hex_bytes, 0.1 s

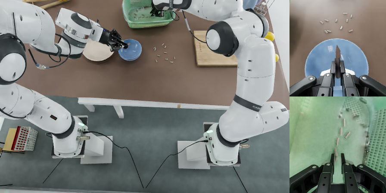R 50 896 911, -39 90 20, -35 -35 87, 15. L -106 836 622, 76 65 3, 4 -1 -100, 11. Camera 923, 0 93 37, 100 0 0

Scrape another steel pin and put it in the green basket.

8088027FF800800800D6C800800800800800800FFE
